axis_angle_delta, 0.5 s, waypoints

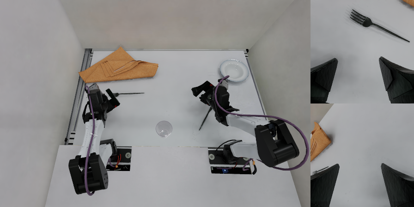R 339 -165 95, 89 23 -40, -10 -74 -66, 81. L 263 332 82, 75 11 -65, 40 -86 32, 84. Camera -173 49 929, 46 3 -89, 2 -100 -2

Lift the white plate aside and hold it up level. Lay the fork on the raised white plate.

right position: 2.1 -5.0 1.0; rotation: 0.79 -0.18 -0.59 14.8; gripper: 6.3
left position: 3.0 -0.7 0.4; rotation: 0.22 -0.09 -0.97 30.4; gripper: 7.1
